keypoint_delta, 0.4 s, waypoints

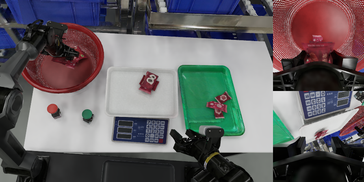R 219 666 147, -38 62 69, -90 -42 -12, 56. L -234 728 474, 4 95 31, -98 -3 21, 57. Camera 857, 9 91 41, 100 -10 0

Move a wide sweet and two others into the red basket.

R500500501505503499496499499 L499565503546504485466500503
